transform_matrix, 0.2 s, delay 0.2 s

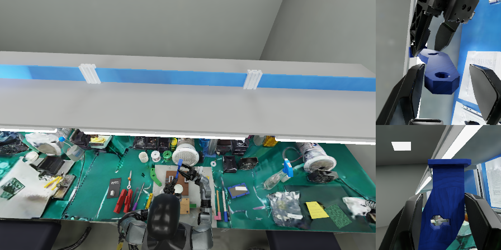R 312 -18 294, 22 79 57, 97 -17 -14, 39. L 273 5 225, 67 -46 58, 63 -6 -78, 46. Camera -48 -66 1090, 64 3 -76, 7 -100 2
right matrix: 0.011 0.975 0.222 0.312 -0.583 -0.175 0.794 -0.018 0.813 -0.138 0.566 0.294; gripper: 0.039
left matrix: -0.395 0.626 0.672 0.273 -0.885 -0.064 -0.461 0.005 -0.246 -0.777 0.579 0.225; gripper: 0.046

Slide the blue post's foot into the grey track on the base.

right gripper: 0.000
left matrix: -0.396 0.620 0.677 0.286 -0.886 -0.063 -0.460 -0.001 -0.242 -0.782 0.574 0.235; gripper: 0.045
